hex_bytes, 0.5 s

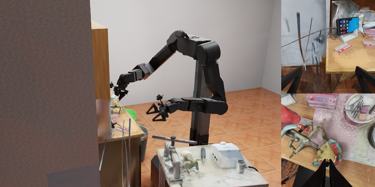R -164 733 1855, -30 86 -41, -60 16 78, 6. L 63 712 1550, -89 35 -31, -33 -1 94, 99. Camera 815, 0 34 94, 100 0 0

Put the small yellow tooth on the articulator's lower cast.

7F07F38BF80C7F47E7FAE80080080080080080001B
